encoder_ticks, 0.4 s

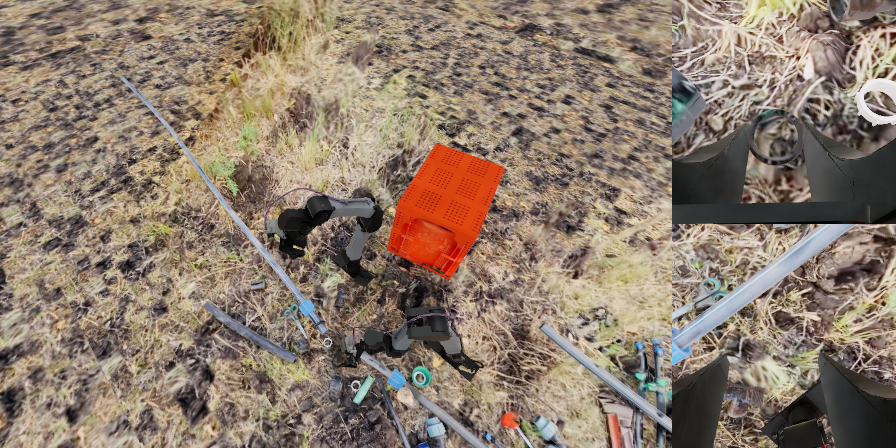R joints -22 75 99 -80 10 14, 230 -390 304, 44 -38 -81, -64 -77 1, 68. L joints -47 118 35 64 -15 -3, 338 -32 4, 82 -49 -30, -53 -85 -3, 38. Camera 557 176 1324, -42 -42 -81, -71 70 0
1792,2903,3171,1141,2166,2203,68,1511,3387,2452,2779,1875,2010,38

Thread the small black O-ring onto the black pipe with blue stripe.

1792,2903,3171,1141,2166,2203,68,1506,3380,2450,2762,1863,2012,0
